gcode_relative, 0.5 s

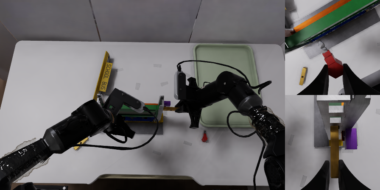R 295 -121 159, 0 50 -86, 100 -2 -1, 10. L 231 84 202, 22 -10 -97, -48 -88 -2, 16. Camera 32 2 929, 37 0 -93, 2 -100 1

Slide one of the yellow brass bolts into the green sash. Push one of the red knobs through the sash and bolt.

T1 G91 G1 X0.2 Y14.6 Z-0.4 A0.0 B0.0 C0.0 S0.0
T2 G91 G1 X0.0 Y0.0 Z0.0 A0.0 B0.0 C0.0 S0.0
